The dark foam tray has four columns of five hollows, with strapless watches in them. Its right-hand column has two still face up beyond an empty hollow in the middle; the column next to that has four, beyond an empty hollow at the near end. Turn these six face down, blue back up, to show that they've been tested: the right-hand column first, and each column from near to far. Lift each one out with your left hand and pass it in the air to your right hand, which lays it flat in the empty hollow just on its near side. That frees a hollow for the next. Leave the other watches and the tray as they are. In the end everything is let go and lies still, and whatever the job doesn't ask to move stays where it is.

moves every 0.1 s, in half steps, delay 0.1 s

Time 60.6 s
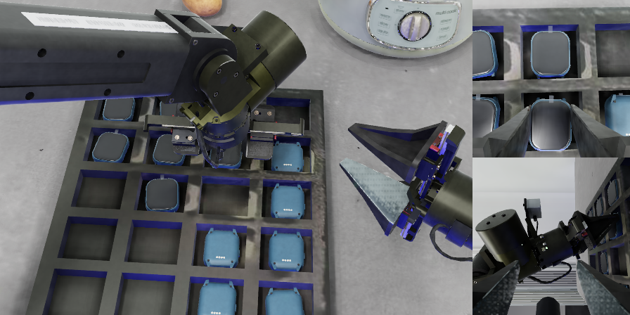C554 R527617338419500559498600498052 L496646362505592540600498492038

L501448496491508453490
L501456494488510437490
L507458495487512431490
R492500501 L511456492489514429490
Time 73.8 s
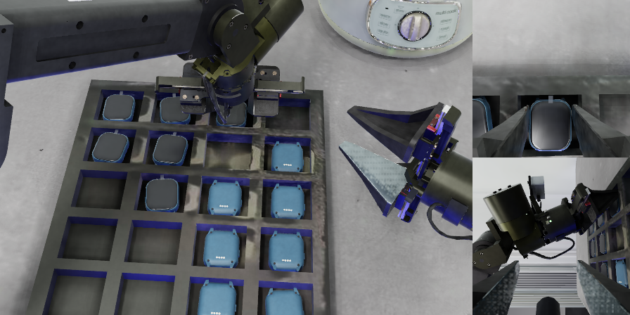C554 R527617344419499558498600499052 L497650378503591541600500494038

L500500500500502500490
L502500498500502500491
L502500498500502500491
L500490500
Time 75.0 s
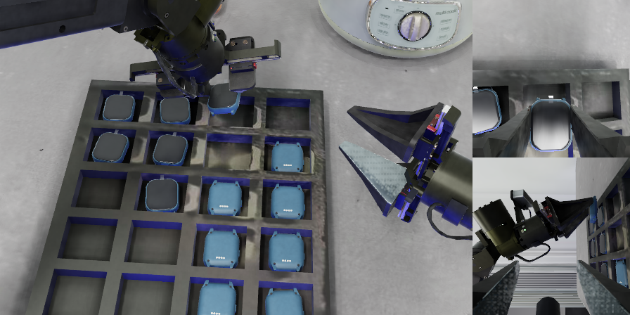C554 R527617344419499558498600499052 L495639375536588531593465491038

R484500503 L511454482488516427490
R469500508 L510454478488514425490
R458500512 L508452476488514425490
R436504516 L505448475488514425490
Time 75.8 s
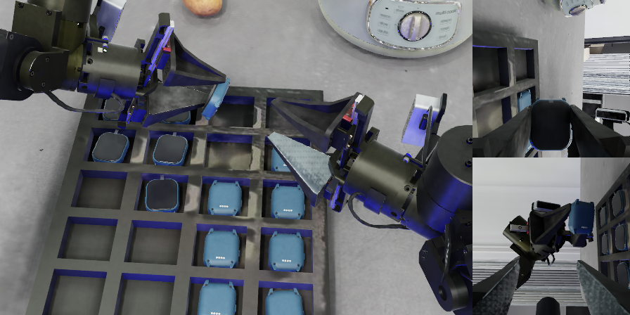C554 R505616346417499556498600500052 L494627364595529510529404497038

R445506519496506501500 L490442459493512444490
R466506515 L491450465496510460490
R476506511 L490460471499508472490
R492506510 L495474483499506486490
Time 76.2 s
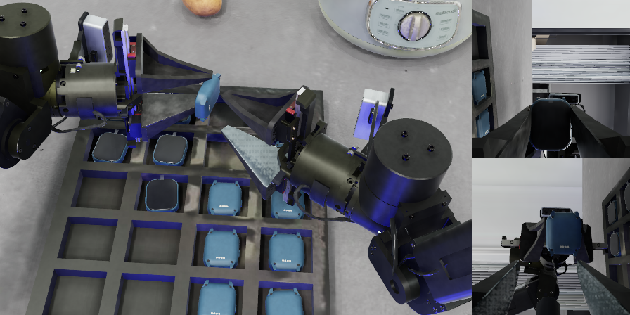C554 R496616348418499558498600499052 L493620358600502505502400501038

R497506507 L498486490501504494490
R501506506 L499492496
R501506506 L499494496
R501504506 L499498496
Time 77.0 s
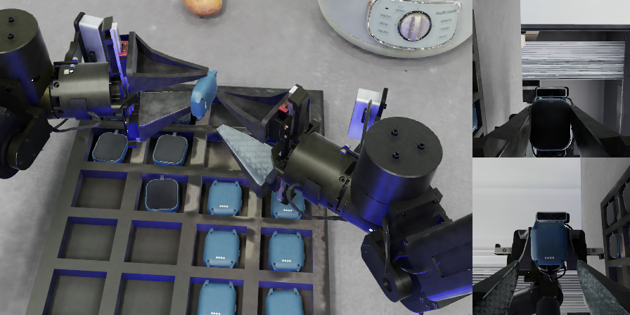C554 R496617349419499558498600498052 L492618357600500504500400500038

hold
R495502505502500498500
R487502509
R478500514504500497500
R473500517506500497500
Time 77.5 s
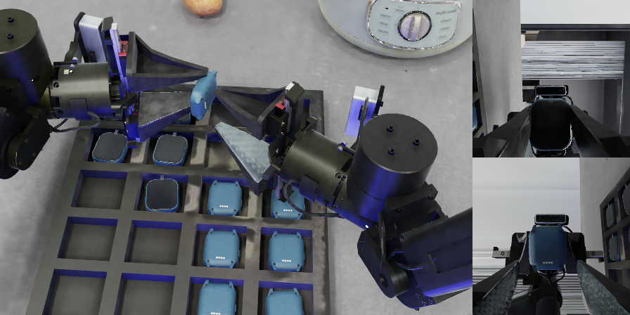C554 R494617351419499559498600499052 L492618357600500504500400500038

R479500516504500497492
R484502511502500498492
R491500506502500498479
R494500501502500498483
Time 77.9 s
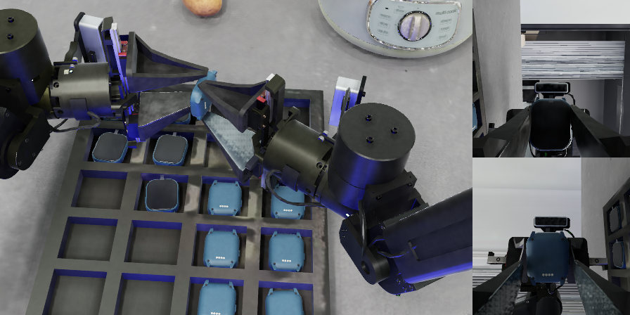C554 R491617353419499559499600500038 L492618357600500504500400500038

R498502500502500498491
R498502498502500498491
R498502498502500498491
L500498500500500500514
L500498500500500500512
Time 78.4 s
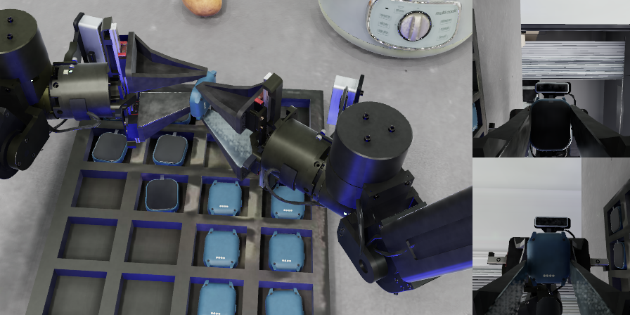C554 R490617353419500559500600500037 L492618357600500504500400500040

L493498503500500500508
L485500505
R502498500499498494490 L465500509
R506498499498498488490 L449500510
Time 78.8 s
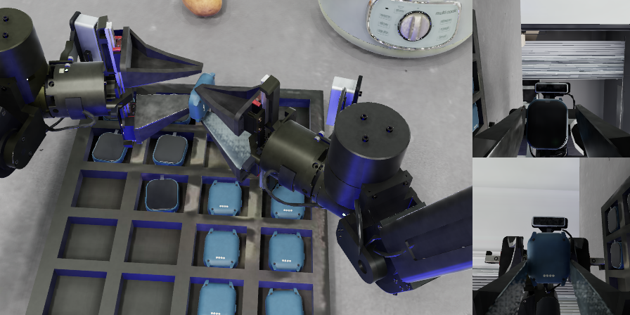C554 R490618353419502559502600499037 L489618358600500504500400500049

R510502498495496472490 L429500503500484500500
R510504500492492459490 L419500493500470500500
R510514500487490443490 L418498487500462498500
R512526500481488434490 L418498485500458498500
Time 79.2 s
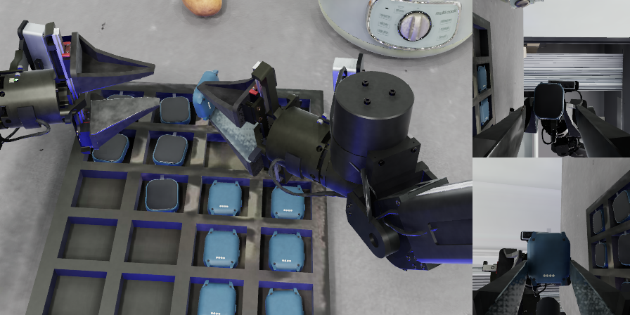C554 R492617354420523556524597496037 L475619357598500518499400501049

R514538499480488426490 L430498483502466500500
R516542499480490424490 L440496483502472500500
R516544497480490424490 L461498487502484500500
R518548497480488424490 L472498491502490500500
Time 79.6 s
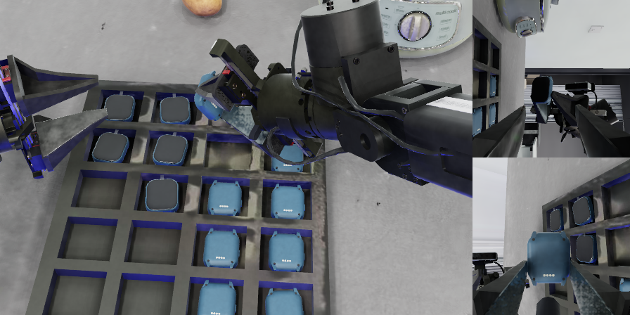C554 R492621356436561546564576489037 L464618353593499536499400501049

R520552498480488424490 L487498496
R522552498480490424490 L494498499
R522556498480490424490
R522558498480492426490
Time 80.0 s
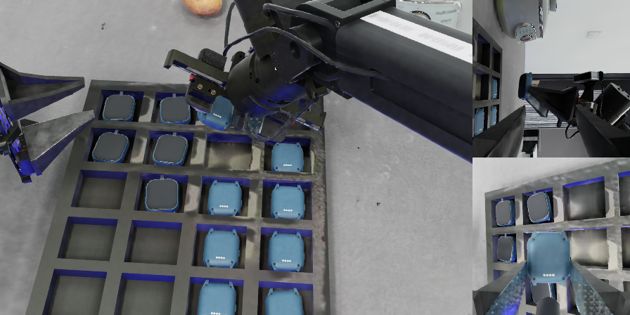C554 R493629358468588534592538489037 L462618353593499537499400500049

R522560496481492434490
R523560494483494442490
R521552494489498463490
R517544495494500481490
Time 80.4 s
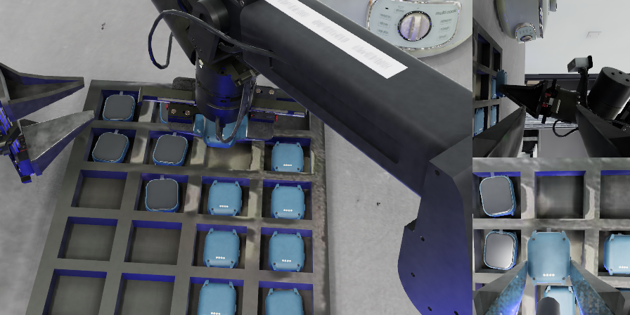C554 R495640358498597524600504492037 L462618353593499537499400500049

R510520500499502494490
R507508503
R507504503
R507504503
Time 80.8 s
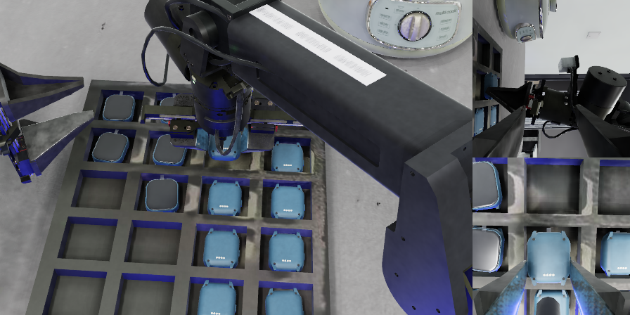C554 R495642357500597524600502493037 L462618353593499538499400500049

R506502501
R504502501
R504502501
hold
hold
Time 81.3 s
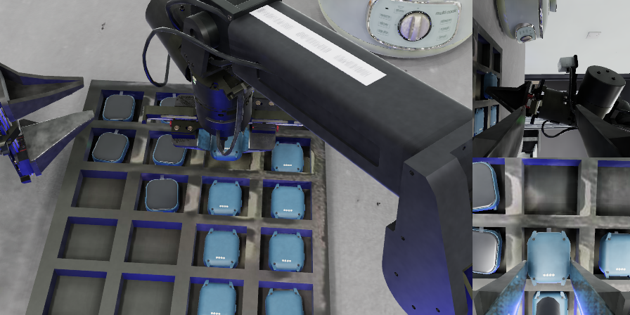C554 R496643358501597524600501492037 L462618353593499538499400500049

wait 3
R500506500
R500512500
R498518500
R498522500
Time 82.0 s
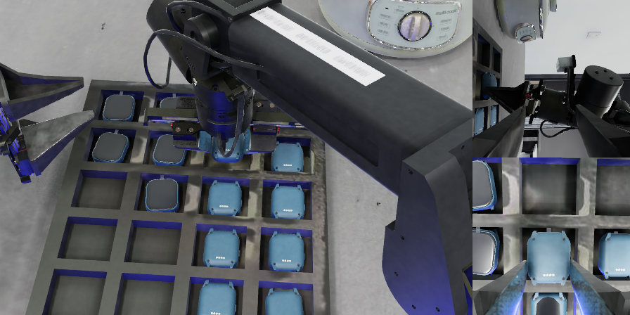C554 R496644358501597524600501492037 L462618353593499538499400500049

R498522500
R498522500
R498518502
R498516502
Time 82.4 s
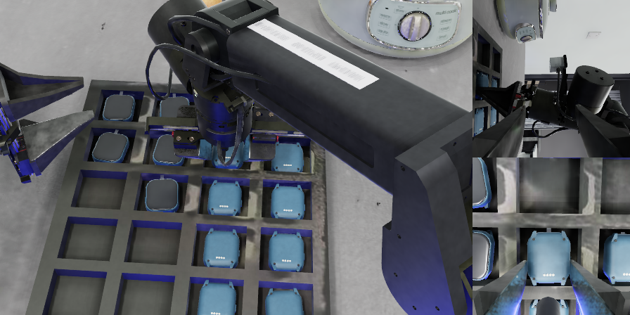C554 R496648358501597524600501492037 L462618353593499538499400500049

R500510502500502500514
R500506500500502500506
hold
hold
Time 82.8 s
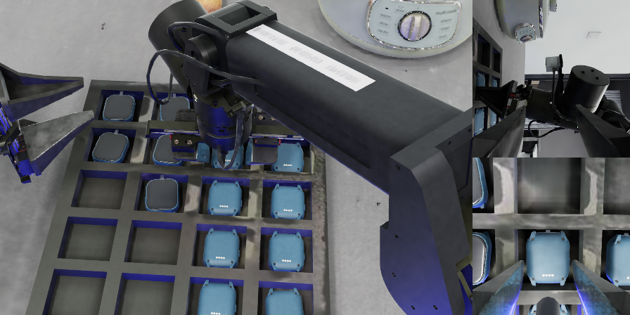C554 R496649358502597524600500492043 L462618353593499538499400500049

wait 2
R498492500
R498482500
R502462498
R505446495
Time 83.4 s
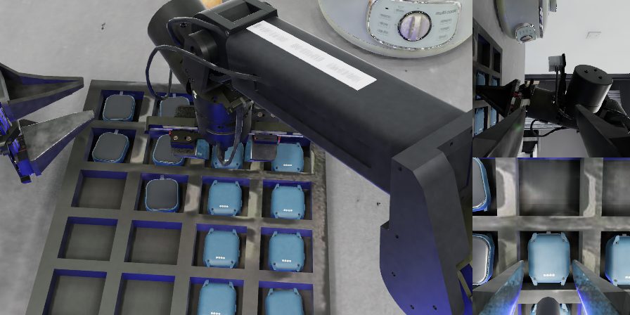C554 R496646358501597524600501491043 L462618353593499538499400500049

R519424490
R532406486
R544410484500500500527
R545424481498498500527
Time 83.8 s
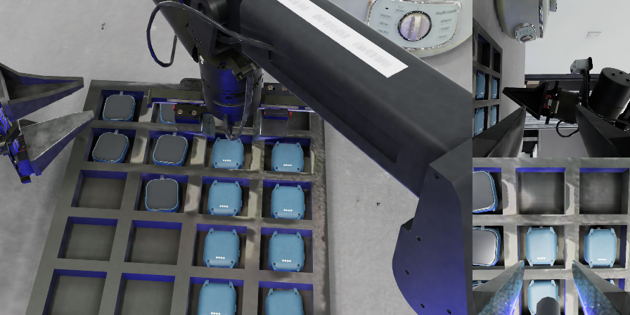C554 R500631357501597525599501490054 L462618353593499538499400500049

R536452485498498498516
R524470485
R510486488
R505490493
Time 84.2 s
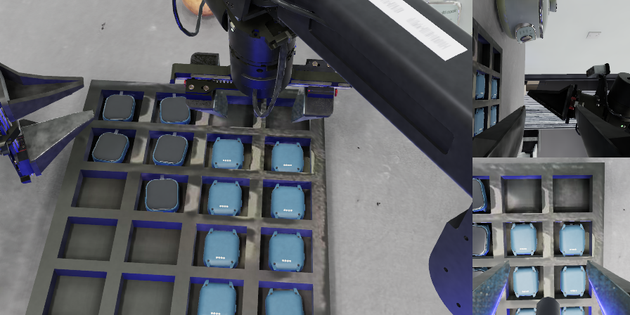C554 R505625355502597524599500490069 L462618353593499538499400500049

R501494496
R501494496
R502494498
R502494498
R500494498
R498496498
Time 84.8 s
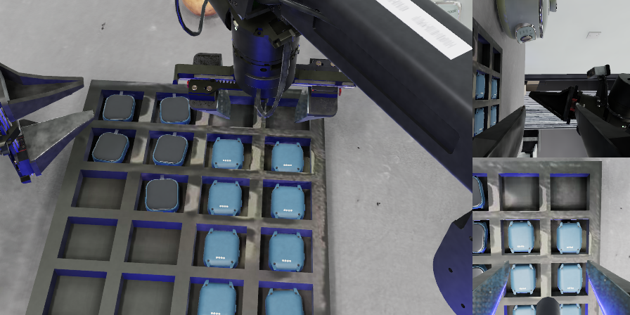C554 R506625355502597524600500490069 L462618353593499538499400500049

hold
hold
hold
hold
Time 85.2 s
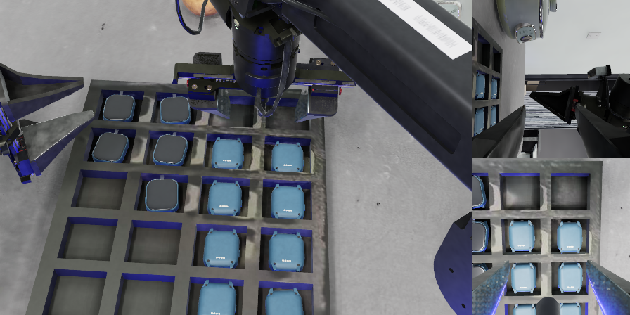C554 R506624355502597523600500490069 L462618353593499538499400500049

hold
hold
hold
hold
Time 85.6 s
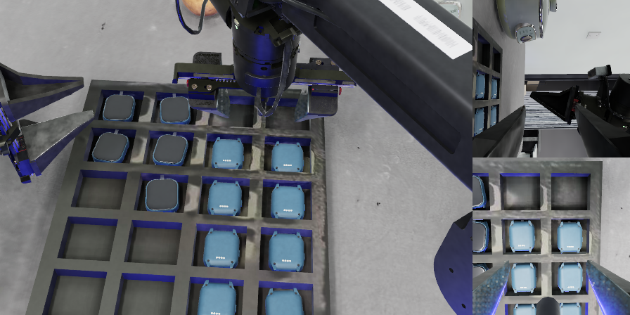C554 R506624355502597524600500491069 L462618353593499538499400500049

hold
hold
hold
hold
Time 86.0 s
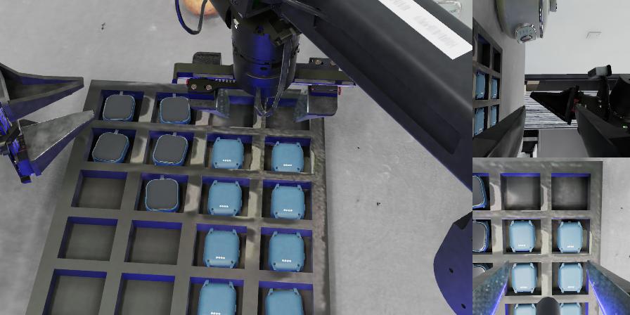C554 R506624355502597524600501491069 L462618353593499538499400500049

done
